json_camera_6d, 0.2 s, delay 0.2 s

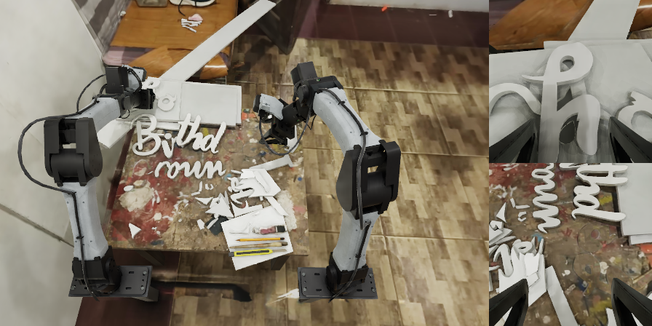R 58 -94 867, -65 32 69, 9 -87 49, 72. L -358 -241 1062, 9 -32 94, 99 13 -6, 62. Camera 883, 1 -48 -88
{"right": {"position": [0.058, -0.094, 0.867], "rotation": [-0.752, -0.383, -0.537, 0.093, -0.868, 0.488], "gripper": 0.072}, "left": {"position": [-0.358, -0.241, 1.062], "rotation": [0.103, -0.940, -0.325, 0.990, 0.128, -0.057], "gripper": 0.062}}

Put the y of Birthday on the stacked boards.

{"right": {"position": [0.058, -0.094, 0.867], "rotation": [-0.752, -0.382, -0.537, 0.093, -0.868, 0.488], "gripper": 0.073}, "left": {"position": [-0.373, -0.275, 0.975], "rotation": [0.106, -0.904, -0.413, 0.990, 0.136, -0.043], "gripper": 0.062}}
